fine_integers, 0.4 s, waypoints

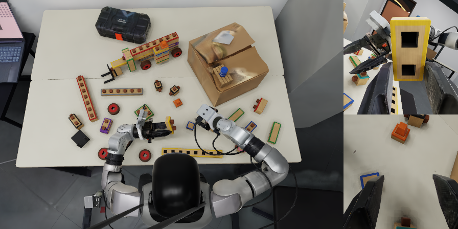R 334 -112 86, 56 49 -67, 77 -61 19, 55. L 251 18 170, 0 -97 26, -87 13 49, 31. Camera 14 3 1034, 32 0 -95, -2 -100 -1
33374,-11202,8608,-23880,-12762,-11779,5467,25103,1796,17030,11847,-6791,8884,3098

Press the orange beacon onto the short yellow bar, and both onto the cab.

38145,-3615,3146,-24539,-6061,-14215,5596,25094,1786,17047,11831,-6811,8894,0
